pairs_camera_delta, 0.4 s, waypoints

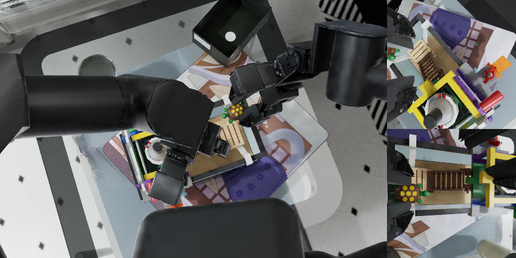R 99 -43 1035, -43 34 83, -34 -92 20, 25. L 18 29 968, 12 15 98, -93 -34 16, 41. Camera 1174, 0 -21 -98

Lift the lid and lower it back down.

R: position x=+0 y=+0 z=+0 rotation rx=+0.1 ry=+0.0 rz=+0.0 grip=-25 | L: position x=-18 y=-6 z=+0 rotation rx=+0.5 ry=+1.1 rz=+26.2 grip=+1
